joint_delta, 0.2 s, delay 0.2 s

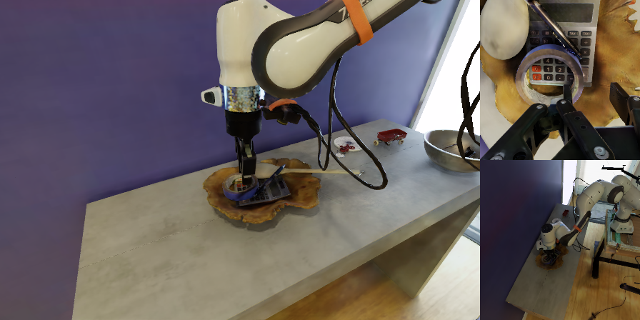R joints 37 51 9 -74 -9 125 -21, 536 520 110, -1 0 -100, -94 35 1, 46. Camera 146 739 442, 74 -39 -54, -49 -87 -4

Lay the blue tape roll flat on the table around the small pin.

R508527492530499497498500
